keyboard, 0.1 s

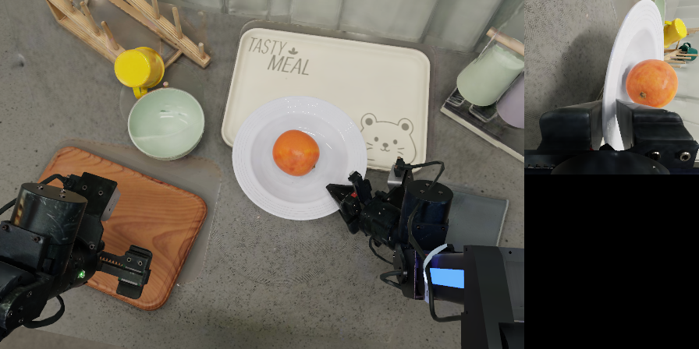R 116 775 271, -58 52 62, -35 -85 39, 7. L -208 648 147, 12 92 37, -95 0 31, 86. Camera 862, 0 93 36, 100 0 0

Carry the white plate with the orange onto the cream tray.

R> d7 f3 w20 e1 x7
